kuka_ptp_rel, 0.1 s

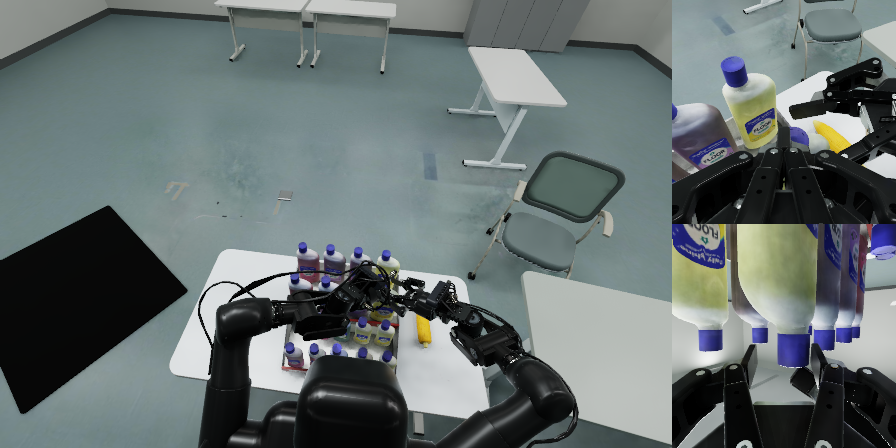R joints 101 -52 -37 89 -72 -18 31, 468 -143 339, 55 79 -28, -82 57 0, 53. L joints -120 8 13 -83 32 -13 31, 461 -116 365, 64 -49 -59, -61 -79 0, 0. Camera -42 8 1223, 65 4 -76, 9 -100 3

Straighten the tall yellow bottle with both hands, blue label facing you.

R: PTP_REL {A1 1.66, A2 -1.64, A3 -0.51, A4 2.29, A5 -0.31, A6 1.41, A7 -1.90}
R: GRIP(54.4)
L: PTP_REL {A1 -0.69, A2 3.32, A3 0.49, A4 -2.68, A5 0.52, A6 -0.62, A7 -1.06}
